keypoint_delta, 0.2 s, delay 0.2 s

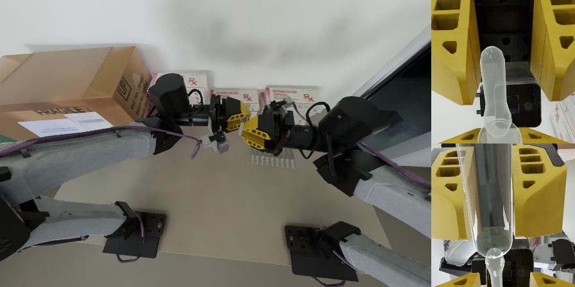R 66 272 178, -98 2 18, 1 100 -3, 28. L 66 269 223, 100 1 -5, -1 100 -2, 18. Camera 555, -3 88 47, 100 4 0

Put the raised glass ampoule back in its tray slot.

R496495503500495502499504503 L500500500500495500500507500
